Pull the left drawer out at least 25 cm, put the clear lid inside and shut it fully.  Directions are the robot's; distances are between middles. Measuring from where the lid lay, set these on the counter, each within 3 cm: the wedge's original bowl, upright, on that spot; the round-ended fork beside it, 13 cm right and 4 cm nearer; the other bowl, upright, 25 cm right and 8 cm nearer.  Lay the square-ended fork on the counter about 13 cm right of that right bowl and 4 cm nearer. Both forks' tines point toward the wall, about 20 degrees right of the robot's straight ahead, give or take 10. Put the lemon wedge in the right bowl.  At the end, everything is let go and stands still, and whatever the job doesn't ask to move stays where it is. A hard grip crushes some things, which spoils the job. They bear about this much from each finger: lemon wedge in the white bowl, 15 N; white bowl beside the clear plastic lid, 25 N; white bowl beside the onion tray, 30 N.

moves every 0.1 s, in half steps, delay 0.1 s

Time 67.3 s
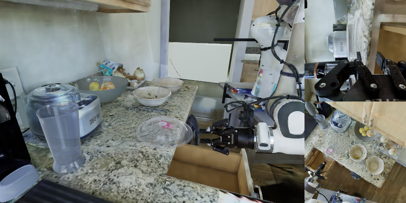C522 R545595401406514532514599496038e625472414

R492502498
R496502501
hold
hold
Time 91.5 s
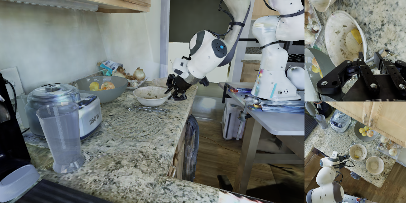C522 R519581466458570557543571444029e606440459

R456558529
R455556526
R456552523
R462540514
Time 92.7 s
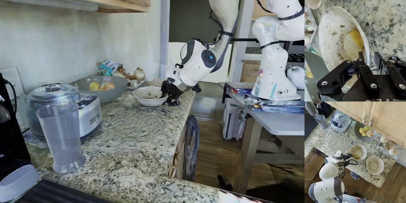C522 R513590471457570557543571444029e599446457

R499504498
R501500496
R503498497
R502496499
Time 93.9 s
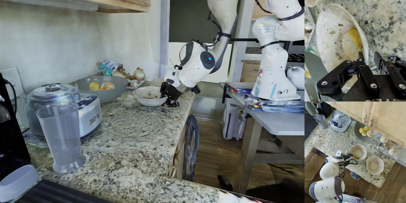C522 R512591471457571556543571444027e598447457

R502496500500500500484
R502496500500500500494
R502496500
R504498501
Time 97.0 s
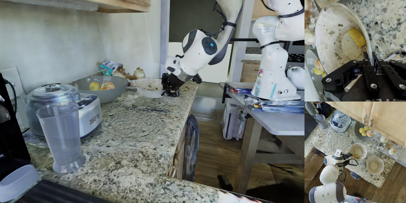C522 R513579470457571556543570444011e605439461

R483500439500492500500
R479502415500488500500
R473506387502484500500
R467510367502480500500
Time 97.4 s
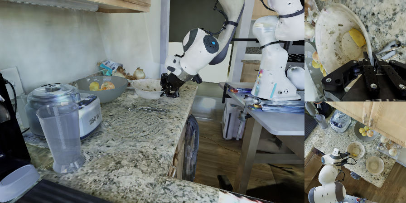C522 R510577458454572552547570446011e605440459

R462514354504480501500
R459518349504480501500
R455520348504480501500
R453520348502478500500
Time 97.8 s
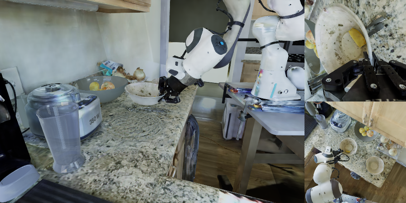C522 R506576435448571547552570451011e604444453

R453522349502478500500
R452520351502480500500
R456534369502482500500
R461546386504484501500
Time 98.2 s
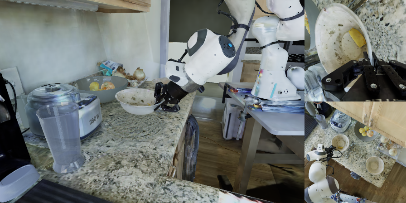C522 R502576416444572542557570456011e602449447

R468564425504490501500
R477576458
R482578479
R486572491
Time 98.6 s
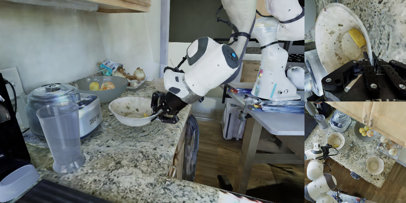C522 R500585408443572541559570460011e599457442

R486552491
R486534491
R486520491
R487512493
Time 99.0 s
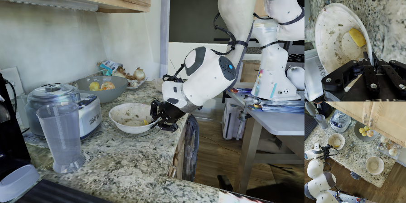C522 R499589407444572541560570460011e597461441

R491512494
R493512496
R495510497
R495506497
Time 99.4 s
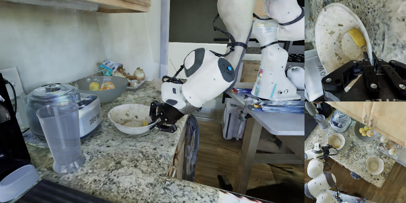C522 R498590407443571541559570460011e597462440

R497502497
R499502498
hold
hold
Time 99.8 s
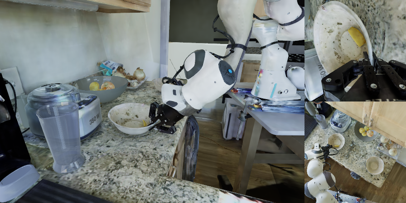C522 R498590407442571541558571460011e597462440

hold
hold
R502500500498500500518
R502500500500500500518
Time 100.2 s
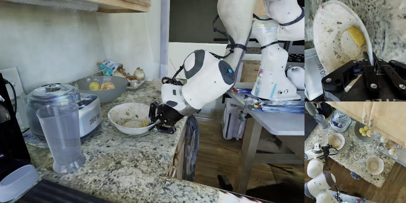C522 R498590406442571540558571460013e597462440

R501500502500500500516
R503500503500500498506
hold
hold
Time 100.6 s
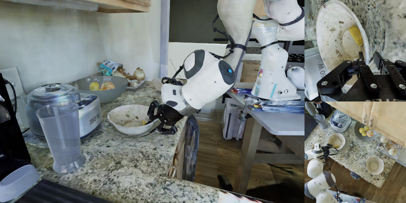C522 R498590406442571540558571460029e597461440

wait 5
R512484493
R524470485
R546440472499502498500
R566412462497504495500
R553402484486524480500
R537400511476540464500
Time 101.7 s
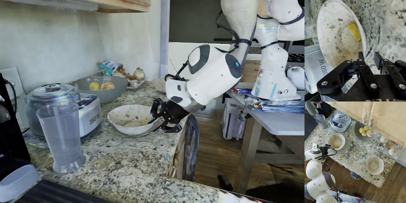C522 R504582400447576539559566453029e599456443

R501424541466552453510
R472450559459556447510
R449486570455558446524
R440514566451558447515
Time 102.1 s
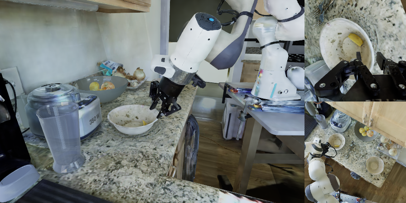C522 R500573411478592532553538425045e595453453

R438530555450556451528
R437540541449554455518
R448538523457544465519
R457530507463534473514
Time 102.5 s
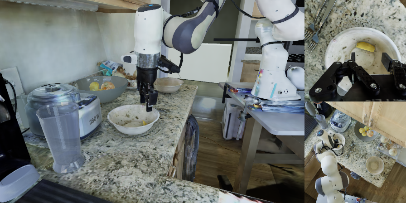C522 R491577422502599511535510407071e587458463

R476520488477520482505
R491510477487508487500
R500504471492502490500
R504500474494500492500
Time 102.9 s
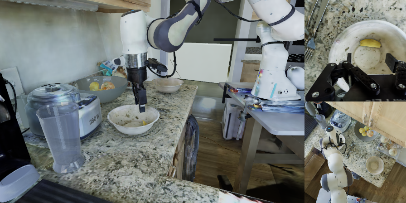C522 R489579422506600505529503404073e583462467

R505500481496500493500
R503500486497500493500
R502500490
R500502492
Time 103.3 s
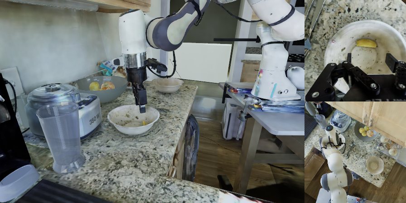C522 R489578420509600503529500404073e582463466

R499502496
hold
hold
hold
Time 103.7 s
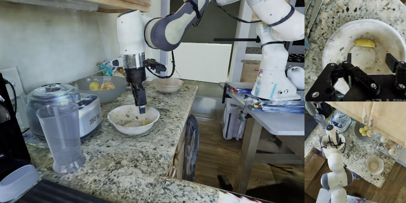C522 R489579419510600503529500404073e582464466

hold
hold
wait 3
R505518503502502492490
R511538505504504484490
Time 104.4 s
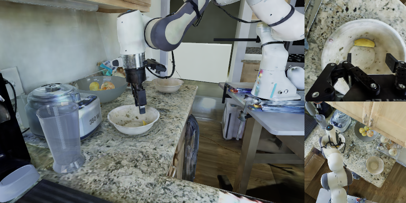C522 R490579419510599503529500404072e581465466

R513560505505504481491
R510578502505504481500
R504580499503504486500
R500572498502502492500
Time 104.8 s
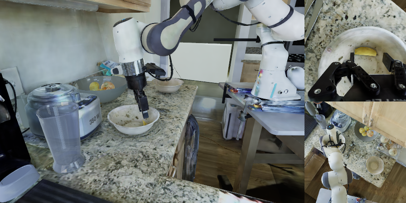C522 R493587421521598505527499404063e579471465

R498560500
R498550501
R494530501
R490518500
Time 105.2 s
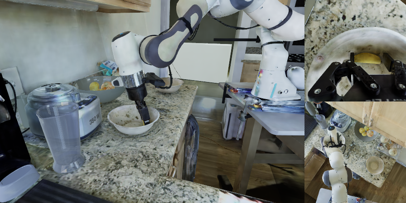C522 R495595421524597506527499404063e577477464

R488510499
R488506499
R490508500
R492508498
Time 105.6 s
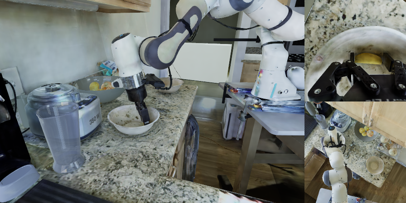C522 R494595421523597506527499404063e577477464

R494508499
R496504499
hold
hold
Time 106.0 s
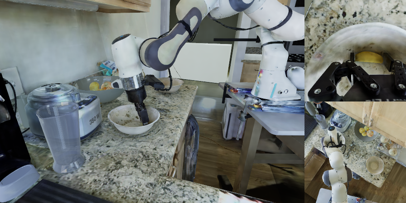C522 R493596421522597506527500404063e577478464

hold
R500500498500500500490
R500500498500500500490
R500500500500500500492
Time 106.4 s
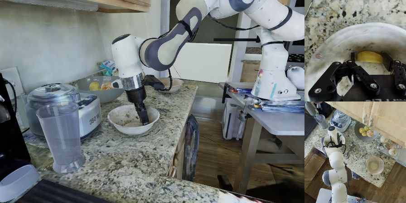C522 R493596421522597506527500404053e577478464

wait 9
R500480500
R500462500
R502424500
R506390501
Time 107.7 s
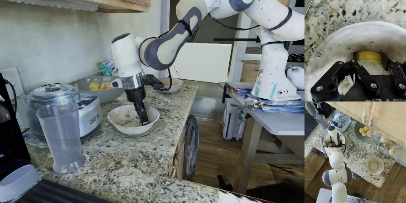C522 R492593420520598505527499404053e577475464

R511380505
R517384506
R521420507
R525454506
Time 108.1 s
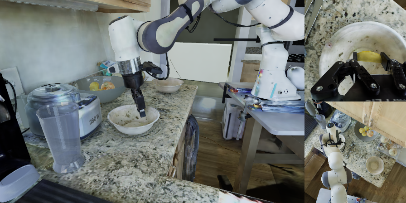C522 R490578420519598505526499404053e579471464

R527480506503500495500
R527492506501500494500
R527492506501500494500
R521488505
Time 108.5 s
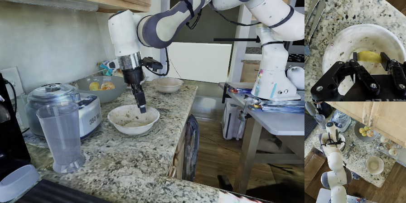C522 R492578420521598505527500404053e580469464

R516486504
R507486504
R503492505
hold
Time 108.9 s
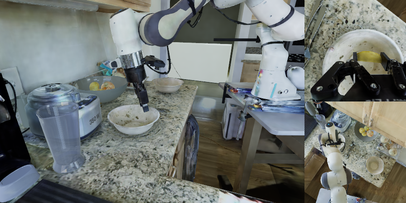C522 R494576421522597506527499404053e581467465

hold
R499506498
R497504495
R495504495
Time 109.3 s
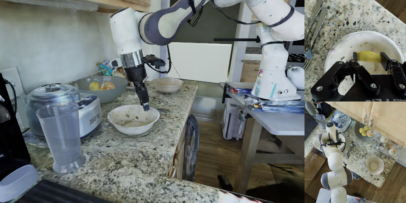C522 R494576421522597505527499404053e581466465

R495504497
R495504497
R494504499
R494504499
R494504499
R500502518501502502500
R506502538501506502500
R518502582501512504500
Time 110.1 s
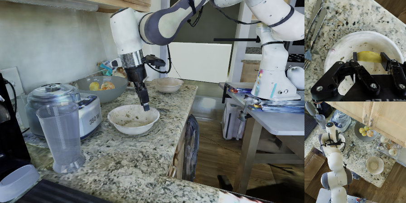C522 R494577422522597505526499403053e581465467

R531498624501516506500
R547492661501520506500
R562484683499524506500
R573480689499524506500
